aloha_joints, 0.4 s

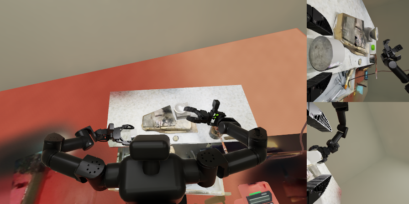R joints -66 -75 103 -93 -105 -16 75, 399 -212 202, 14 97 22, 86 -1 -50, 104. L joints -80 68 -130 -100 52 -34 -29, 333 119 37, 8 -94 -34, -100 -9 0, 92. Camera -156 -21 1214, 54 0 -84, -4 -100 -3
[-1.402, 1.185, -2.275, -1.749, 0.911, -0.589, -0.511, 0.87, -1.152, -1.306, 1.794, -1.623, -1.838, -0.278, 1.317, 0.99]

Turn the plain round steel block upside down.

[-1.615, 1.270, -2.282, -2.004, 0.844, -0.139, -0.476, 0.97, -1.152, -1.306, 1.794, -1.623, -1.838, -0.278, 1.317, 0.99]
